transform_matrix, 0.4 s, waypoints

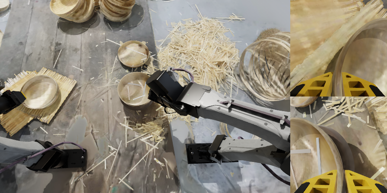R 239 -75 109, 51 23 -83, -27 -87 -41, 7. L 258 505 39, 61 -15 -78, 32 -85 42, 8. Camera -17 -3 698, 37 -5 -93, -4 -100 3
right matrix: 0.815 -0.273 0.511 0.239 -0.435 -0.871 0.229 -0.075 0.382 -0.409 -0.829 0.109; gripper: 0.007
left matrix: 0.730 0.316 0.606 0.258 0.498 -0.853 -0.155 0.505 0.468 0.415 -0.780 0.039; gripper: 0.008

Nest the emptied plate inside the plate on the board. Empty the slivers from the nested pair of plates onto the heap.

right matrix: 0.815 -0.273 0.511 0.239 -0.435 -0.871 0.229 -0.075 0.382 -0.409 -0.828 0.110; gripper: 0.000
left gripper: 0.000
